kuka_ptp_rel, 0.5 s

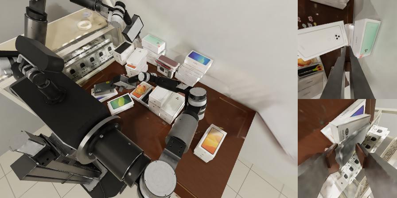R joints -17 96 160 76 -64 26 -162, 327 150 96, -24 72 -65, -55 45 71, 35. L joints -56 99 -137 84 43 52 -155, 650 167 283, 42 -5 -90, 91 1 42, 0. Camera -21 -430 918, 42 33 -85, 61 -79 0

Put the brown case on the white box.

R: PTP_REL {A1 -2.40, A2 -2.37, A3 3.90, A4 -0.57, A5 -2.91, A6 3.75, A7 -1.18}
R: GRIP(35.6)
